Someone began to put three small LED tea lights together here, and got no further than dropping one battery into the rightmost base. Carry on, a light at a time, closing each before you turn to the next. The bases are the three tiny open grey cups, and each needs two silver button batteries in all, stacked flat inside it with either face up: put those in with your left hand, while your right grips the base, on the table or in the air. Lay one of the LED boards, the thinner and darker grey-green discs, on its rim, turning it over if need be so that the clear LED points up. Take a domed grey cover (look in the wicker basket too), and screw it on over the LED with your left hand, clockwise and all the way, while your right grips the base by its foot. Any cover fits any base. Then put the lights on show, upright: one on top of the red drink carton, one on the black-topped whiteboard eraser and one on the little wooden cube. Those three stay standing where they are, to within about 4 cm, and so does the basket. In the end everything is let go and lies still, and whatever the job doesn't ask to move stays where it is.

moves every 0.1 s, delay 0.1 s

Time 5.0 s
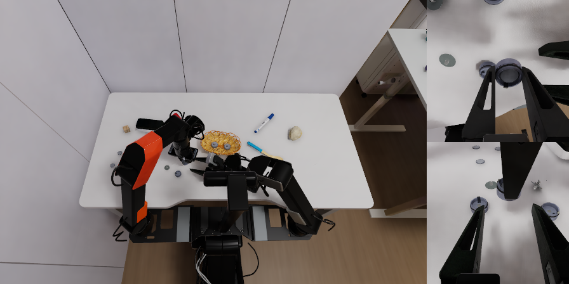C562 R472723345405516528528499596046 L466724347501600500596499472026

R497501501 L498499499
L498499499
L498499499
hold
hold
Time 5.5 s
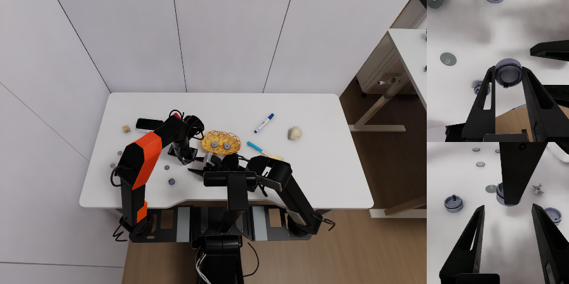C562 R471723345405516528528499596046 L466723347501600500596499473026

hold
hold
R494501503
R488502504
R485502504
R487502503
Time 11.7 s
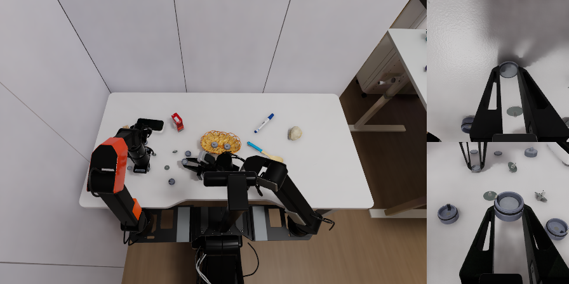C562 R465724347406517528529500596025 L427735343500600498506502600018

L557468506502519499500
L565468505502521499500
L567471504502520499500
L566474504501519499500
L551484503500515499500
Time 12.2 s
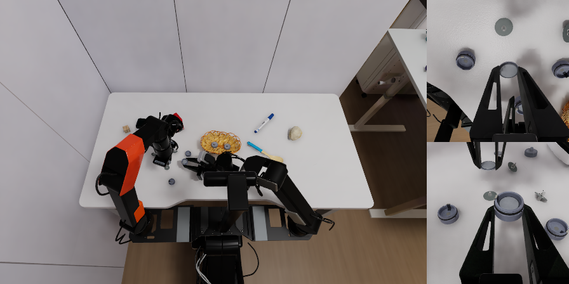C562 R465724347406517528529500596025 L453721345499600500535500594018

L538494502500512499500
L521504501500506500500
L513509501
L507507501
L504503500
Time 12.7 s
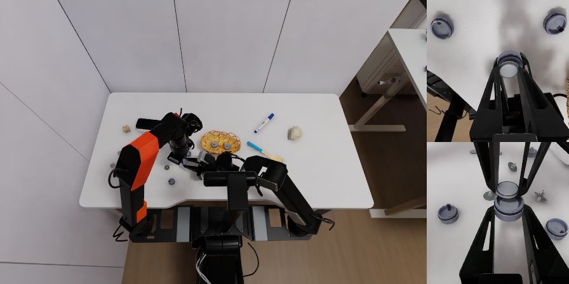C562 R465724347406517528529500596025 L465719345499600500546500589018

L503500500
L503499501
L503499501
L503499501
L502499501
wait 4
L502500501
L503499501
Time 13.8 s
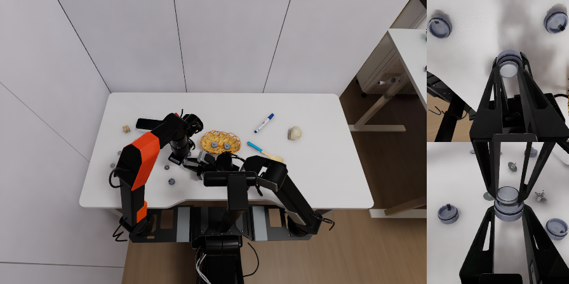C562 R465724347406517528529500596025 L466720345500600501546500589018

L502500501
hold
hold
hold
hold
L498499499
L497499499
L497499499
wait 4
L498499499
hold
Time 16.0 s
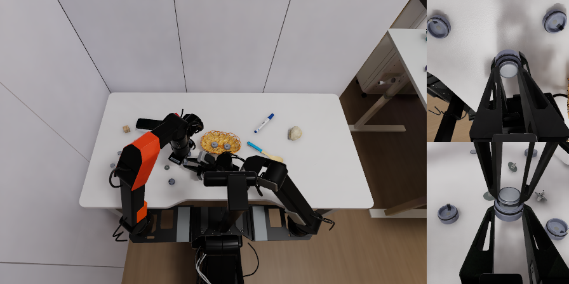C562 R465724347406517528529500596025 L466720346500600501547499588019

hold
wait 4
L501500500500500500514
L501500500500500500512
L501500500500500500508
hold
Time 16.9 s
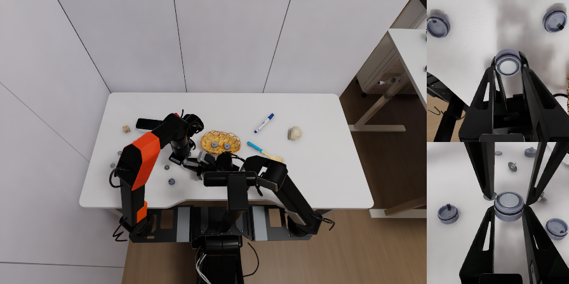C562 R465724347406517528529500596025 L466720346500600501547499589029

hold
hold
L498497500500496500488
L497492500500492500488
L479497501500487500493
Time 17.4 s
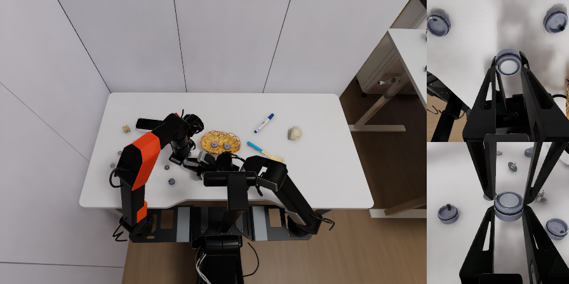C562 R465724347406517528529500596025 L466720345499600500543500590022

L461505502500482499500
L454514500500479500500
L459517499501480500500
L471519499501483500500
L478520500501485500500
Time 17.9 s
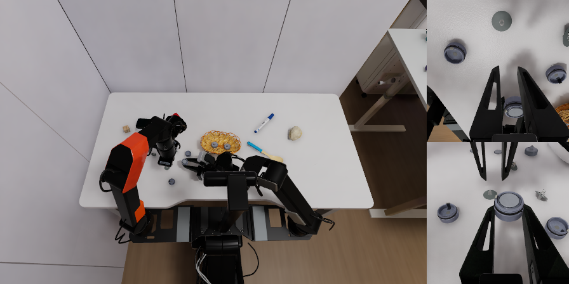C562 R465725347406517528529500596025 L452726346500600499516501599019

L485517500501490500500
L488513500500493500500
L493506500500496500500
L496501500
L498499500
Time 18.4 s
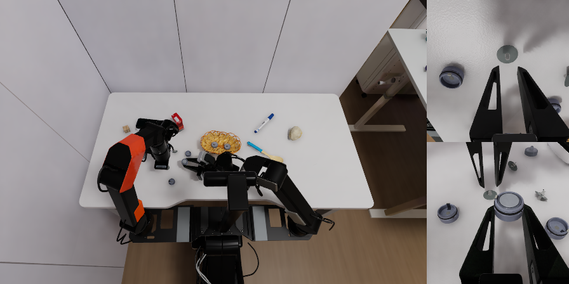C562 R465725347406517528529500596025 L447732346500600499503501600019

L498499501
L498499501
hold
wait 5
L500505500
L499511500
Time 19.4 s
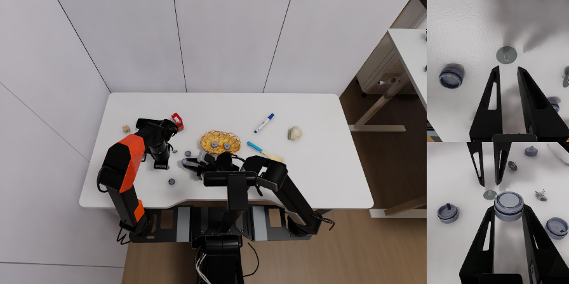C562 R465725347406517528529500596025 L446732346500600500502500600019

L499513499
L499512499
L499509499
L500507499
L500505500499500501482
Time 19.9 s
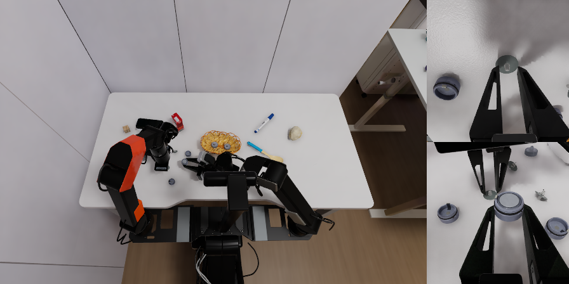C562 R465725347406517528529500596025 L446736346500600501502499600019

L500503500500500500482
L500502500500500500492
hold
L500502499
hold
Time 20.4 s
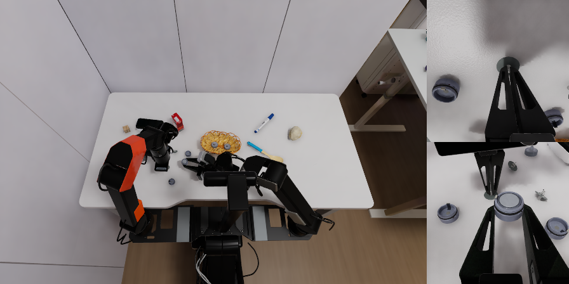C562 R465725347406517528529500596025 L446737346500600501502499600003

L504492500499505501497
L508482500499509501497
L518466501500516500497
L525456502501521499497
L535457503502522499497
L543463502502522499497
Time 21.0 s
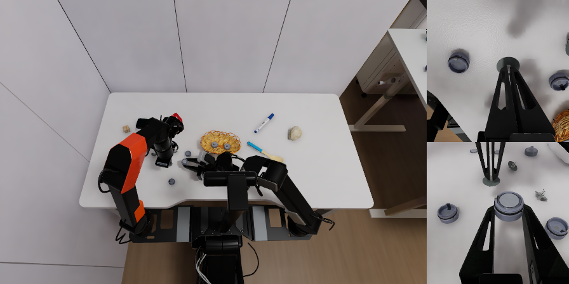C562 R465725347406517528529500596025 L452724346500600499524501597003

L539478501501519500497
L532489500500515500497
L519502499499508500497
L511508499500503500497
L504507499
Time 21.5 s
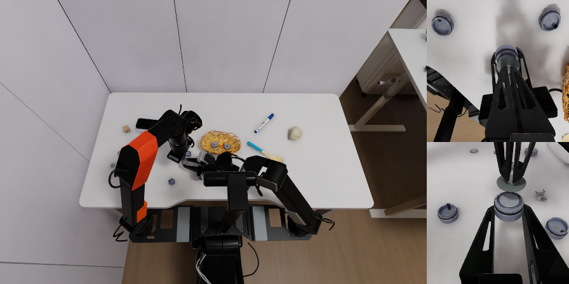C562 R465725347406517528529500596025 L466717346500600501546499589004

L502502498
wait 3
L501501499
L501503498
L500503499
L500502499
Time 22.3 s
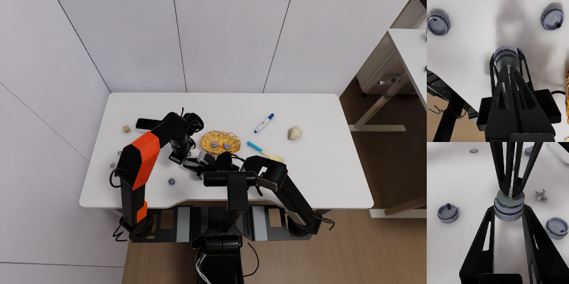C562 R465725347406517528529500596025 L466719346500600501547499589004

hold
hold
hold
hold
L500499500500500500514
L500499500500500500512
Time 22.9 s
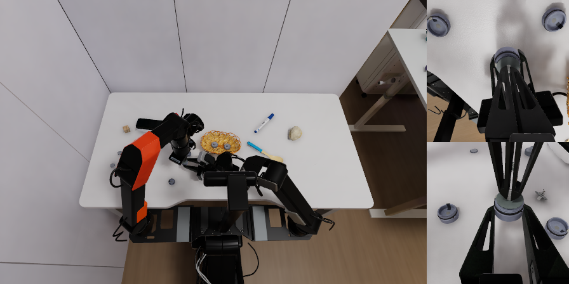C562 R465725347406517528529500596025 L466719346500600501547500588004

L500499500500500500509
hold
hold
hold
L506492505501498499527
L512485510502496498527
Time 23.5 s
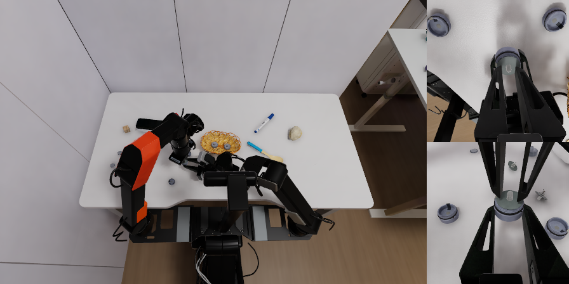C562 R465725347406517528529500596025 L467719346500600501546499589019

L528480523504492495516
L540481533505490494500
L551491543507489492500
L555503546508489490500
L551523543505490492500
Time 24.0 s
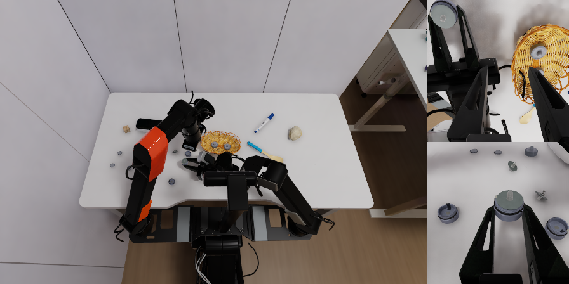C562 R465725347406517528529500596025 L482709359510599513529485594040

L546536538502490494500
L531541526499493498500
L519539515497496501500
L506531505495498504500
L502525502494500505500
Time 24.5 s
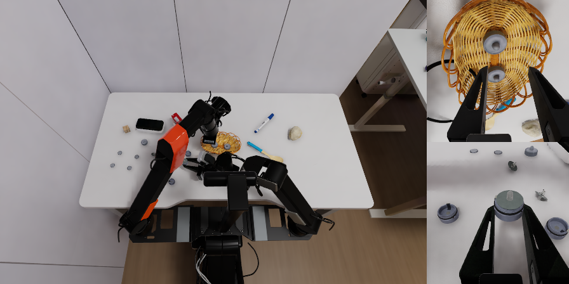C562 R465725347406517528529500596026 L498721372515597517516481597040

L501516501496500503500
L502512502
L501506501
hold
hold
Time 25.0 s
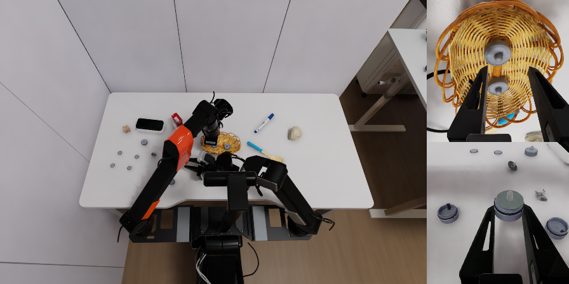C562 R465725347406517528529500596026 L498726373512598513516485598040

hold
hold
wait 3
L499506498499501502500
L499512497497501503500
L499515497497501503500
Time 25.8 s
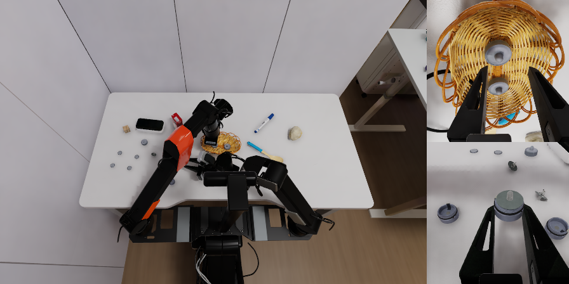C562 R465725347406517528529500596026 L498727373511599512516486598040

L500515497
L500510498499500502500
L499503497498500503500
L500504499498500502460
L501506502499500501460
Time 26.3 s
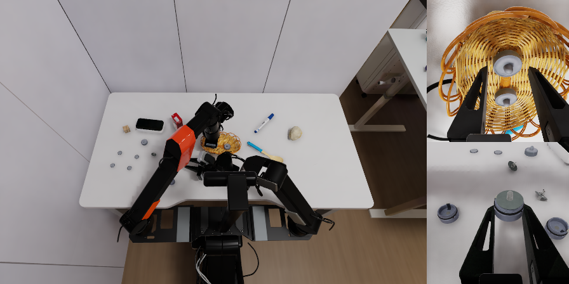C562 R465725347406517528529500596026 L498730371508599509517490598034

L500505501499500501473
L500503501500500501492
L500503500500500501492
L500503500500500501492
L500494500502500499492
L500486501504500497492
L490470494503492496492
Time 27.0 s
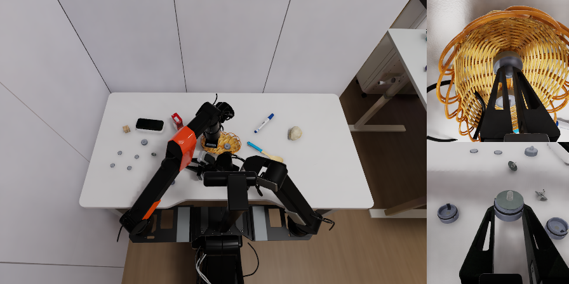C562 R465725347406517528529500596026 L498731372508599509517490598008

L480456486502484495492
L467444475500478496492
L459440470499475497492
L455459466496474500492
L455476466494474503492
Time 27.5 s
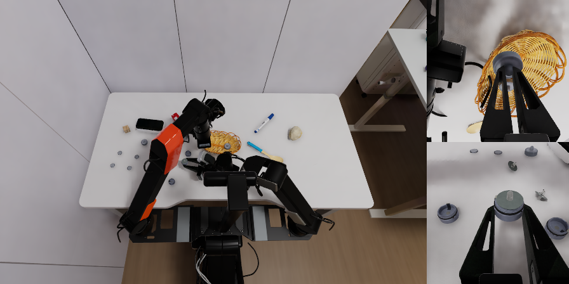C562 R465725347406517528529500596026 L487716362506600508484493598008

L454491465494477504492
L453499466496479503492
L464502472498483501492
L475500479500487500492
L490503489501493499492
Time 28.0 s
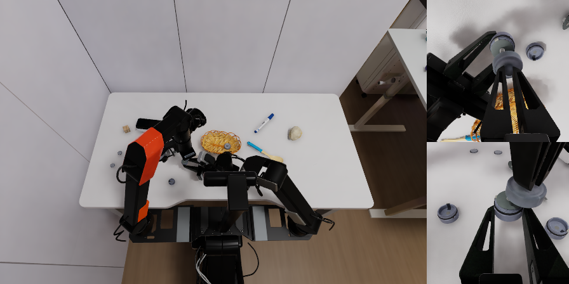C562 R465725347406517528529500596026 L468716348498600498449501586008

L498506494
L501503498
hold
L499497498
L499497499
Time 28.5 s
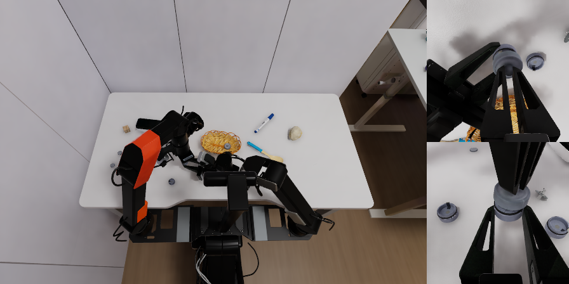C562 R465725347406517528529500596026 L467719347499600499446500584008

L500498499
hold
hold
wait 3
L500500500504501500492
L501500499507501500492
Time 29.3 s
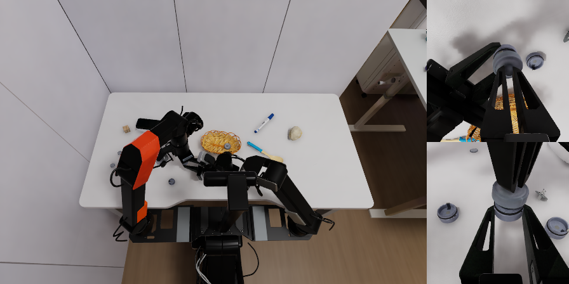C562 R465725347406517528529500596026 L467718347499600500446500584008

L500498498508500500492
L500497498508500499492
L500498499505500499492
hold
hold
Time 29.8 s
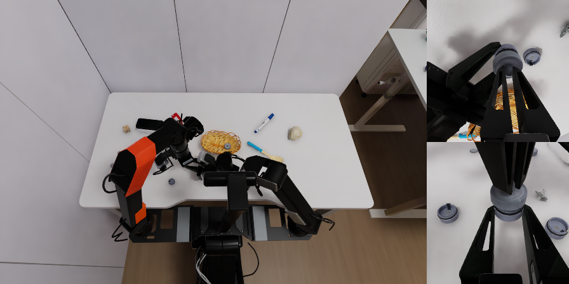C562 R465725347406517528529500596026 L467718346500600510446492584008

hold
hold
L500501501
L499502502
L500504501
L500507501
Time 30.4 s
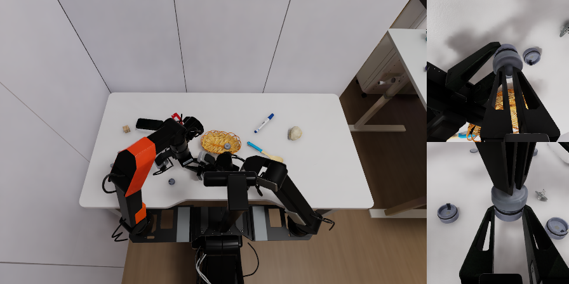C562 R465725347406517528529500596026 L467718346500599510446491584008

L500506500
L499506500
R500498500 L500507500
R499497500 L500506500
R499496500 L500500500500500500492
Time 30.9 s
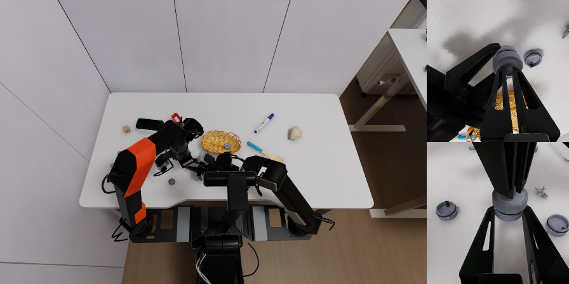C562 R465726347406518528529500596026 L467720346500599511446491583008

R499495500 L500500500
R499495500
R499496500
R499497500
R499497500
R499497501 L500500500500500500531
R499497500 L500498500500500500531
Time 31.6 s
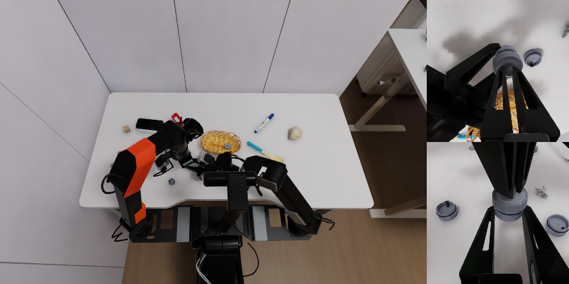C562 R465726347406518528529500596026 L467720346500599512446490583011

R499497500 L500496500495500501524
R500498500 L500495500490500501506
R501506500 L500498502491500501500
R502512500498500497490 L500500503493500501500
R502510500498500497490 L500500502496500500500
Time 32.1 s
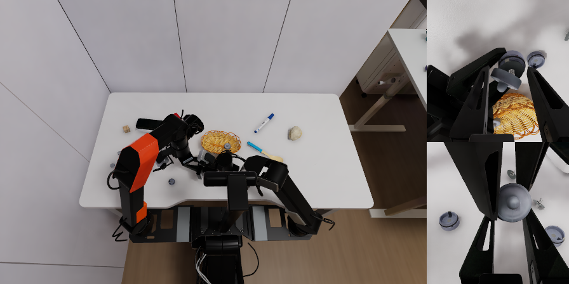C562 R465722348405514529529499596026 L467718346499600502446498584038

R502508500
R501504500
R501503500
R500503500
hold
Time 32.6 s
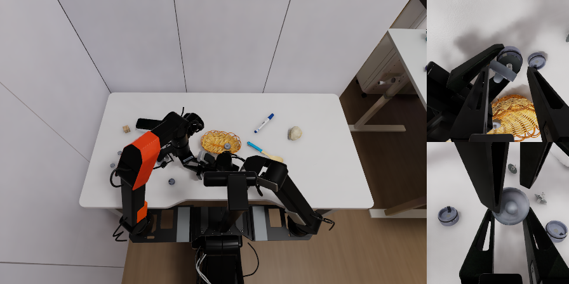C562 R465724347405516528529500596026 L467718346499600500446500584038

hold
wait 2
L500497500500500500505
L500495500500500500505
L501496500500511500500
L502498500500522500500
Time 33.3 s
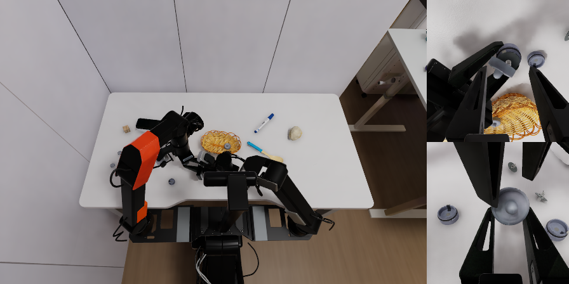C562 R465724347406517528529500596026 L467717346499600500449500586042

L503499499500530500500
L504499499500534500500
L504499499501530500500
L504500499501525500500
L503500499500519501500
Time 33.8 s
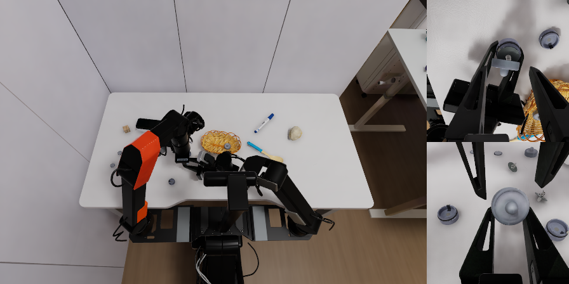C562 R465724347406517528529500596026 L468717346500600500498500600042

L502500500500513501500
L501500500501506501500
hold
hold
hold
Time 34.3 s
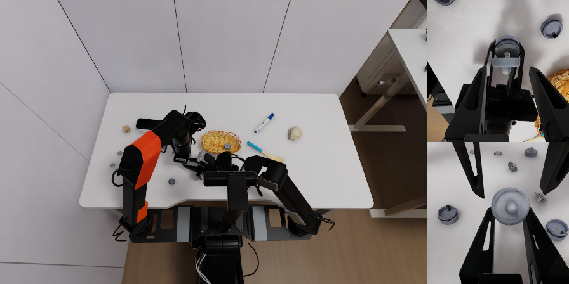C562 R465724347406517528529500596026 L468716346499600500514500599042

hold
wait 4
L500505500
L501510499
L501511499
L500509499
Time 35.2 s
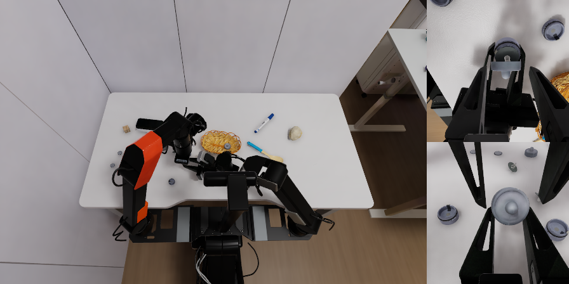C562 R465724347406517528529500596026 L469719346499600500514500599042

L500506499
L500504499
hold
hold
L500499500500501499460
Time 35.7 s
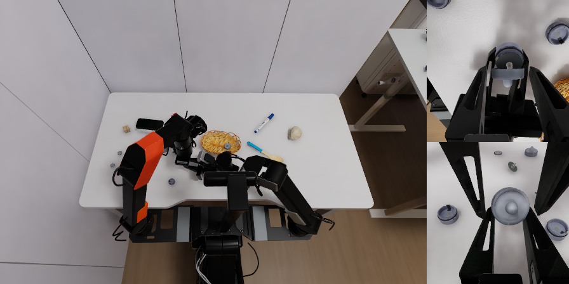C562 R465724347406517528529500596026 L469722345499600500514500599042

L500499500500501499460
L500500500500500500471
L500500500499500500471
L500500500499500500471
L503497499
L506494499
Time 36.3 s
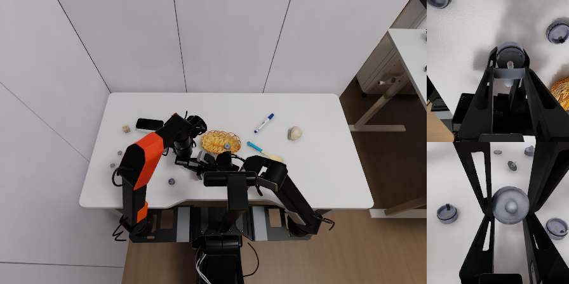C562 R465725348406517528529500596026 L469721345499600500514500599030

L505488500
L504485500
L499484501500499498490
L496485501499498496490
L474494504498495489490
